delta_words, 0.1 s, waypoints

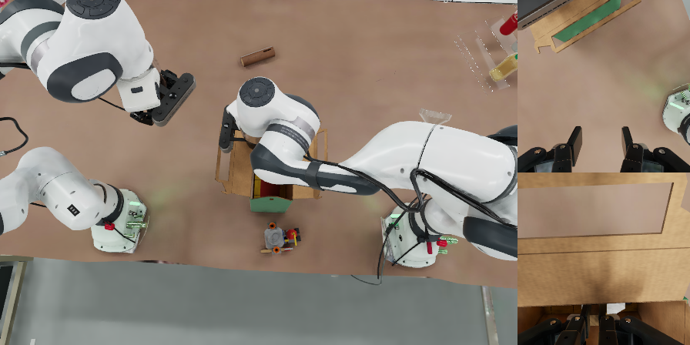R 11 875 306, 3 100 1, 7 -1 100, 13. L -231 701 349, 0 100 0, -52 0 -85, 48. Camera 1114, 1 96 26, 100 -1 0

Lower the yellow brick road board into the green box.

R left 7 down 13 away 10 tipleft 1 close 13 L right 0 tipaway 0 open 1
